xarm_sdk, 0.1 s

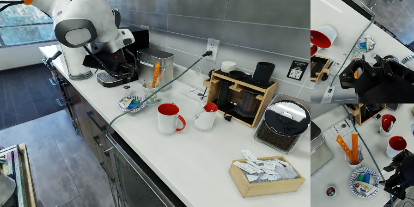R 556 29 202, 34 24 -91, -49 87 4, 49. Camera 249 -593 507, 52 66 -54, 79 -61 0
arm.set_servo_cartesian([556.1, 29.5, 202.2, 177.3, 24.1, -151.5])
arm.set_gripper_position(469)

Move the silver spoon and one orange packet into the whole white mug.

arm.set_servo_cartesian([598.8, 23.9, 198.9, 178.2, 29.4, -143.6])
arm.set_gripper_position(429)
